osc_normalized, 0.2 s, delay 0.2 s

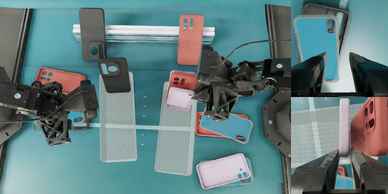R 44 -145 136, 0 58 -82, 98 -16 -11, 12. L -28 204 103, 1 -4 -100, -96 -27 0, 29. Camera -158 -31 790, 28 3 -96, 4 -100 -2

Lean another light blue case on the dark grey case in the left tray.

[0.000, 0.000, 0.000, 0.000, 0.000, 0.000, 1.00, -0.002, 0.010, -0.032, 0.004, 0.002, 0.001, 0.15]
